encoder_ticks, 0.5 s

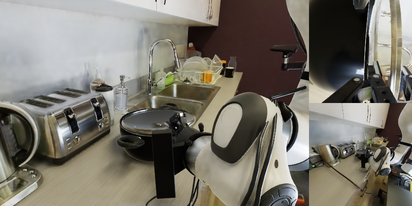R joints 59 25 -12 -132 -79 99 -116, 490 158 138, 67 -73 -15, 11 -10 99, 21. Camera 327 646 396, 38 -87 -33, -92 -40 0
2724,2329,1911,548,1147,3177,731,21

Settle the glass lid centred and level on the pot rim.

2724,2366,1914,566,1152,3175,764,0
